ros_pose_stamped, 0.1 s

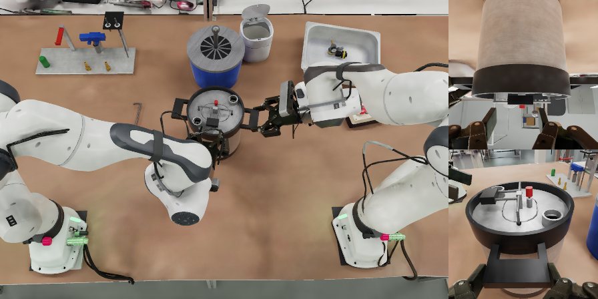R 321 -153 190, 14 84 -53, 99 -16 0, 77. L 242 -7 250, 90 -15 -41, 17 99 0, 57. Camera -288 -23 1250, 42 -2 -91, -2 -100 2
right_pose: {position: {x: 0.3208, y: -0.1531, z: 0.1904}, orientation: {x: -0.665, y: -0.566, z: -0.371, w: 0.316}}
right_gripper: {position: 0.0773}
left_pose: {position: {x: 0.2418, y: -0.0069, z: 0.2504}, orientation: {x: 0.072, y: 0.835, z: -0.046, w: 0.543}}
left_gripper: {position: 0.0566}

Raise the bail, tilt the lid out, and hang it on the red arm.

right_pose: {position: {x: 0.3206, y: -0.1533, z: 0.1904}, orientation: {x: -0.665, y: -0.566, z: -0.370, w: 0.316}}
right_gripper: {position: 0.0376}
left_pose: {position: {x: 0.2493, y: -0.0068, z: 0.2458}, orientation: {x: 0.071, y: 0.836, z: -0.045, w: 0.542}}
left_gripper: {position: 0.0559}
